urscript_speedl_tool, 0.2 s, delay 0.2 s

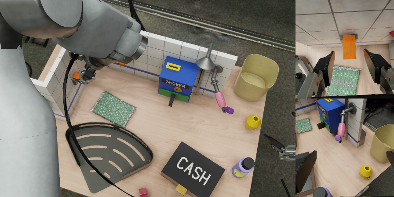R 329 742 280, -51 50 70, 81 0 59, 100. L -197 838 477, -44 89 15, 31 -1 95, 43. Camera 994, 0 90 43, 100 0 0

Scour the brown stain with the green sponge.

speedl(in_tool([0.000, 0.000, 0.000, 0.00, 0.00, 0.00]), a=5) # right
rq_move(0) # right
speedl(in_tool([-0.218, -0.097, 0.063, -0.13, -1.19, -0.39]), a=5) # left
rq_move(0) # left
